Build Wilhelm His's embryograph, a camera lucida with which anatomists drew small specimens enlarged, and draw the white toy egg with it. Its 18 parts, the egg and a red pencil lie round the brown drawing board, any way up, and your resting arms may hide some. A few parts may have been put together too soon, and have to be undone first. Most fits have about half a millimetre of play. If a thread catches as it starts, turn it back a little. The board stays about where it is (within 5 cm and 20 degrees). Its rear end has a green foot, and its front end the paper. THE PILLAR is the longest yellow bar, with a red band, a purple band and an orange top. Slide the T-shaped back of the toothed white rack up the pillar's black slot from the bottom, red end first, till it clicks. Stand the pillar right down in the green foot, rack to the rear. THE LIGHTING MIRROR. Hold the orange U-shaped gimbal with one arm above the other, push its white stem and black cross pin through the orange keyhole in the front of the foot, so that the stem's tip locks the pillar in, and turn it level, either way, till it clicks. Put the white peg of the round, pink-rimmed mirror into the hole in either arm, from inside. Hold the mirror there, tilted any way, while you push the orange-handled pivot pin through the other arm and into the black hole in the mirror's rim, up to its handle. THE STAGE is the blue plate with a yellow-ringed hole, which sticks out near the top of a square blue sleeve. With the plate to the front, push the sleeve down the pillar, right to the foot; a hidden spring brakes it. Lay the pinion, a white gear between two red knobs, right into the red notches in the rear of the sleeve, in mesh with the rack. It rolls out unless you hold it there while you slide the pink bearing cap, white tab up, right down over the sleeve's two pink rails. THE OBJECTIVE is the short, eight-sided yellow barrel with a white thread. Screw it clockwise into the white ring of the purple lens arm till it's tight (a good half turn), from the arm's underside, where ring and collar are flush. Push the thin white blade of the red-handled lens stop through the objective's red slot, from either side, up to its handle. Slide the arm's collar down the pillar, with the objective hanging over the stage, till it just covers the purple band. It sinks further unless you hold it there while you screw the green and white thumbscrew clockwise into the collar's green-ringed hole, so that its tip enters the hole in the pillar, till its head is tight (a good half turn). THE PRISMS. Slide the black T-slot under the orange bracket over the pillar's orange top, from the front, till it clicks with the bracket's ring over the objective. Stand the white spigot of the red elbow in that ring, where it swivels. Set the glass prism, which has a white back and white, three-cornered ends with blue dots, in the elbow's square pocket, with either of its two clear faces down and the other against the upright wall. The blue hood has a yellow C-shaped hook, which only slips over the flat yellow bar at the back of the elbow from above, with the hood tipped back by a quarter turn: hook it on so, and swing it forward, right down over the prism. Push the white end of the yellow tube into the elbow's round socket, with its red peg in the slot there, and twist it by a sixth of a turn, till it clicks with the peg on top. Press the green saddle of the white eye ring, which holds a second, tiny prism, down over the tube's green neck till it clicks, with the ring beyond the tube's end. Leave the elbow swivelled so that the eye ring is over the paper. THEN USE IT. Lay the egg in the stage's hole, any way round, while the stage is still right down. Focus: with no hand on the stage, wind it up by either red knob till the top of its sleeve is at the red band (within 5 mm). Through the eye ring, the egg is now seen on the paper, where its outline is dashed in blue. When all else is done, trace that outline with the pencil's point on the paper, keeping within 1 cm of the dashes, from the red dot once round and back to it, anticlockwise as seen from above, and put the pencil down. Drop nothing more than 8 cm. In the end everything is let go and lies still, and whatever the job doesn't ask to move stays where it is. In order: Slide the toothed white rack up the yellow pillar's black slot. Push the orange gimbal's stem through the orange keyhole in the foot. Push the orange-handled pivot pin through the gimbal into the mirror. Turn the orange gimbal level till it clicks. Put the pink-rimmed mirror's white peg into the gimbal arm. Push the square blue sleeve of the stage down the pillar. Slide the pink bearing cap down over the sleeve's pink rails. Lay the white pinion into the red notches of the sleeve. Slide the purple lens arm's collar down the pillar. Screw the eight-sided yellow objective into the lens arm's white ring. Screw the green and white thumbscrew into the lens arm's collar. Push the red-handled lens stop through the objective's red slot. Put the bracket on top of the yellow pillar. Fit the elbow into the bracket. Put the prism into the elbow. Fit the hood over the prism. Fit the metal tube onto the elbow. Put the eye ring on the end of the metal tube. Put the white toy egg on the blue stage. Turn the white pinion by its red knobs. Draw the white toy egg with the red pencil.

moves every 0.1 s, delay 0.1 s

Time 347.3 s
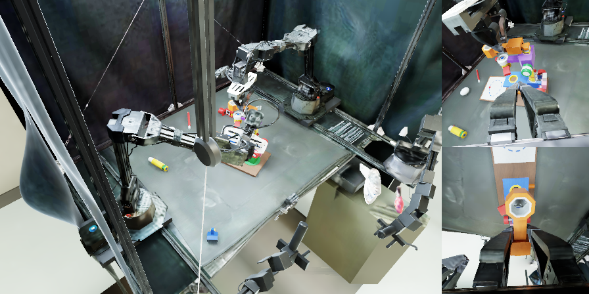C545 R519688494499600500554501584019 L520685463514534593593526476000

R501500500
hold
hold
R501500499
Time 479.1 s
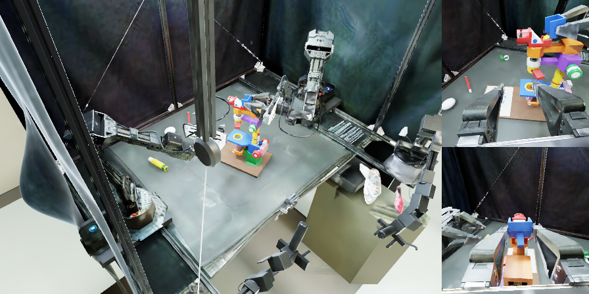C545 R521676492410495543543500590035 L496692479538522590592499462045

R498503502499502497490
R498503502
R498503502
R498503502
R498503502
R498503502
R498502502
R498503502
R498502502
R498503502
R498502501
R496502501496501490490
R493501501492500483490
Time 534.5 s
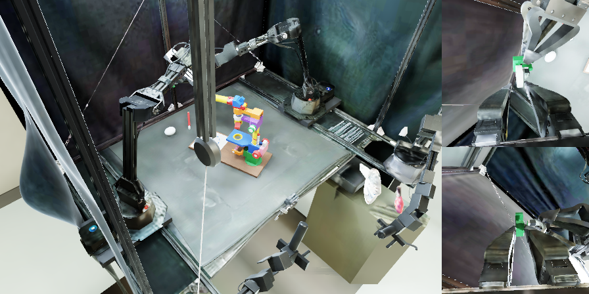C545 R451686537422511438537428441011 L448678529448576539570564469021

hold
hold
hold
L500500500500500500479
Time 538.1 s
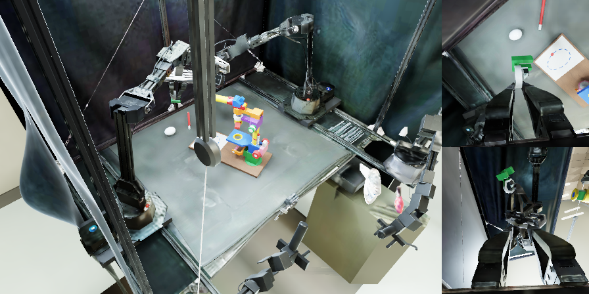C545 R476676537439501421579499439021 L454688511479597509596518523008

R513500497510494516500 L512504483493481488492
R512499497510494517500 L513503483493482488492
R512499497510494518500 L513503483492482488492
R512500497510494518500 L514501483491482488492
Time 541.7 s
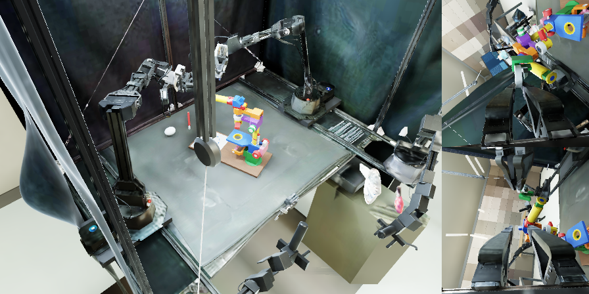C545 R496671529490492401484598494021 L487668501592525470492587548008

L497493522477490489492
L496494522477491489492
L495496523477491489492
L494498523478491489492
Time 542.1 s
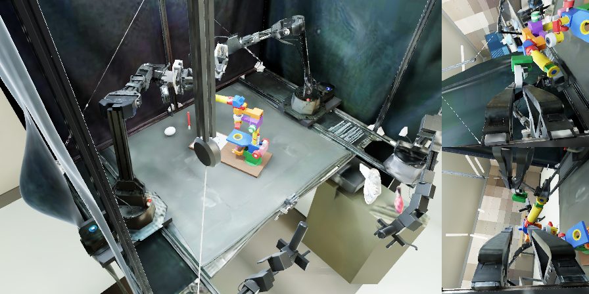C545 R496671529490492401484598494021 L486665507597509477497597524008

L496499517485494491492
L497505512490496493492
L499509509492498495492
L498510509492498496492
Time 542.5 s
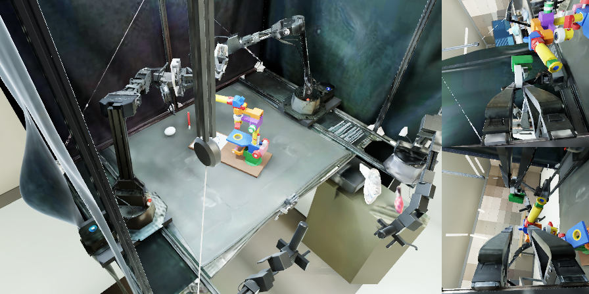C545 R496671529490492401484598494021 L485665511598500482502599511008

L498510508493498496492
L499510508493498496492
L499511508493498495492
L498510508494498495492
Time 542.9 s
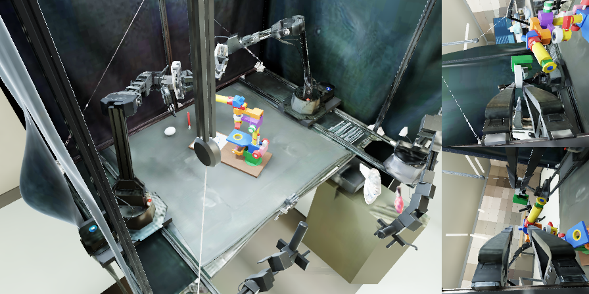C545 R496671529490492401484598494021 L485668513599497484504600506008

L498507506495499496492
L498504505496499497492
L498503505497499497492
L499502504497499497492
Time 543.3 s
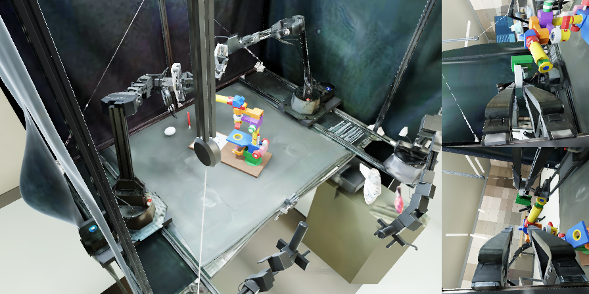C545 R496671529490492401484598494021 L485670513599496484505600503008

L499502504497499497492
L498501505497499497492
L499501504498499498492
L499501503
hold
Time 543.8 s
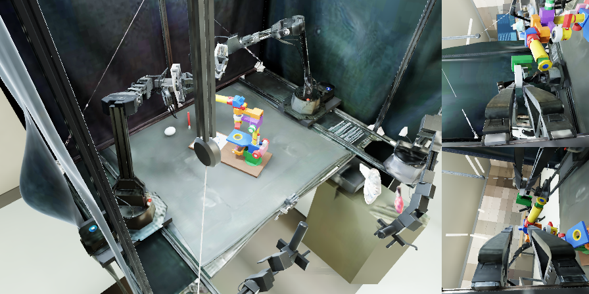C545 R496671529490492401484598494021 L485670514599494485507600502008

hold
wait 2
L501502500499501499492
L502504499499503499492
L503505499499503499492
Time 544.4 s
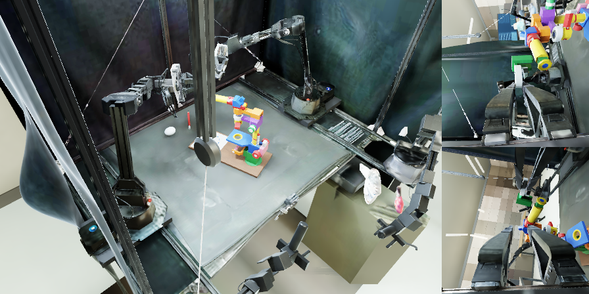C545 R496671529490492401484598494021 L485671515599493485508600500008

L503504500499503499492
L503504500
L502502500
L503501500
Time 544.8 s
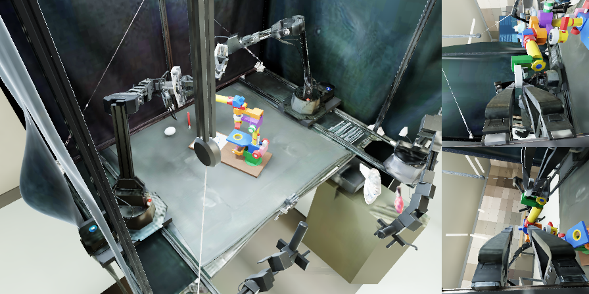C545 R496671529490492401484598494021 L484674515598491484508600497008

L503501500
L503502499
L503503499503501501492
L503504499
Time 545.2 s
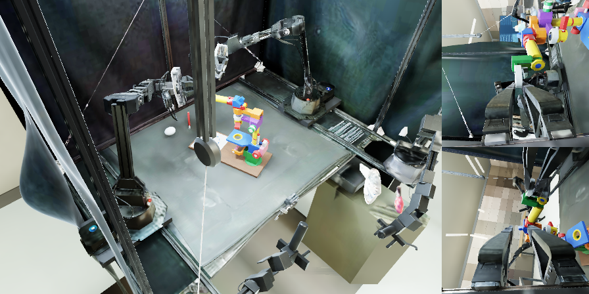C545 R496671529490492401484598494021 L484674515598491484509600497008

L503506499
L503506499
L504504499
L504504499
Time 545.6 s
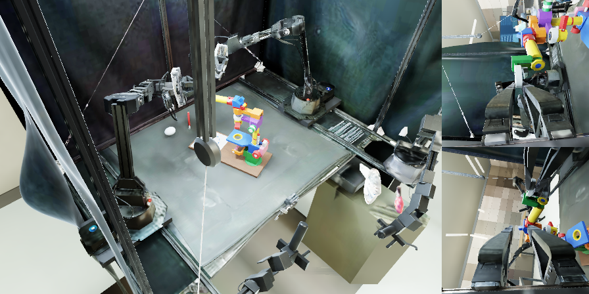C545 R496671529490492401484598494021 L484674515598490483510600498008

L504504499
L504504499
L504504498
L504504498
L503503499
L503503499
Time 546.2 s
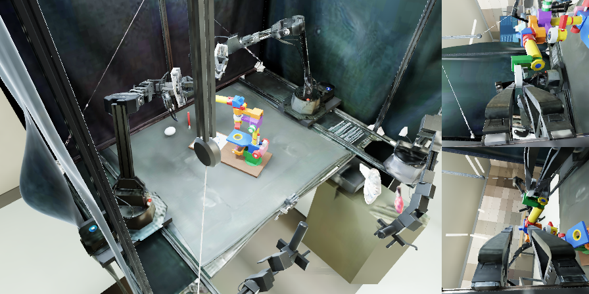C545 R496671529490492401484598494021 L484674515598490483510600499008

L503503499
hold
L498495500
L499495500
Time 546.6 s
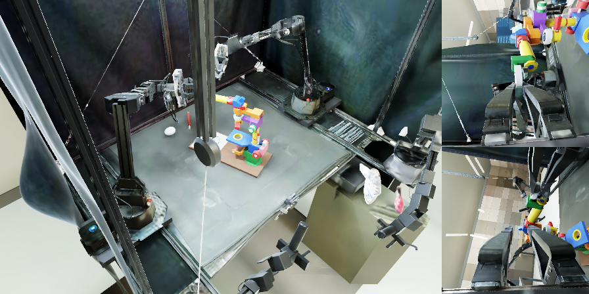C545 R496671529490492401484598494021 L486677515598493482507600499008

L498495500
L499495500
L499495500
L499497500
L499497499
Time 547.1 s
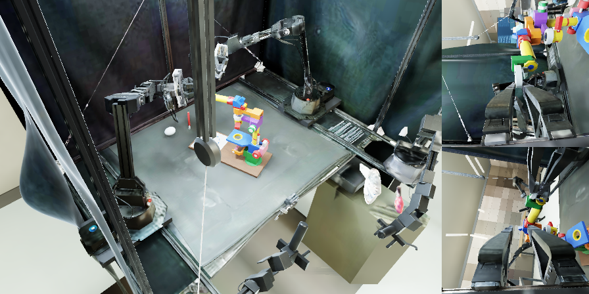C545 R496671529490492401484598494021 L486676515598492482508600499008

L499497500
L499498500
L499498500
L499498500
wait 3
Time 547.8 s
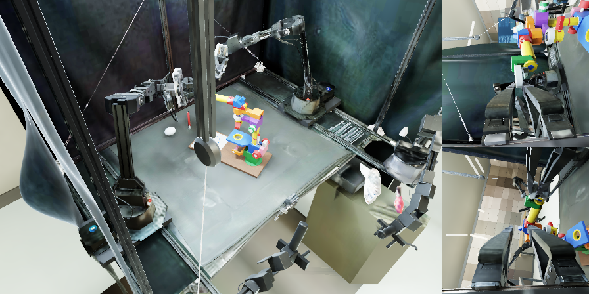C545 R496671529490492401484598494021 L486676515598492482508600499008

hold
L500503500
L501505500
L501507500499500501492
L501509500
L502512500499501502492
L502514501
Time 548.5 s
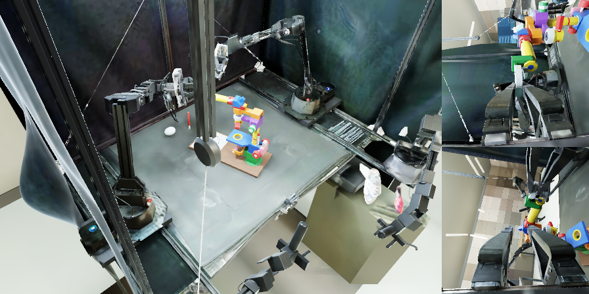C545 R496671529490492401484598494021 L486676515598492482508600500008

L502515501498501502492
L502515501
L502514501
L502512501
